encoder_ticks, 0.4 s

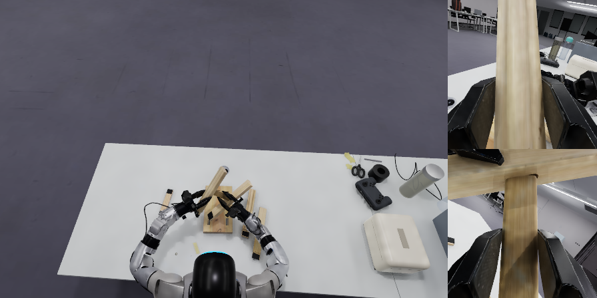R joints -35 -35 45 26 15 -44 -1, 367 -15 202, 56 76 32, 51 -62 59, 28. L joints -31 49 -21 -6 -71 19 -26, 354 44 235, 52 -85 6, -84 -50 24, 34. Camera -97 -5 1207, 57 -1 -82, 2 -100 3
1648,1651,2564,2339,2216,1548,2037,28,1693,2601,1805,1975,1243,2262,1750,34

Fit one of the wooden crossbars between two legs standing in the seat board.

1600,1713,2560,2500,2233,1413,2095,0,1695,2603,1805,1968,1242,2260,1761,0
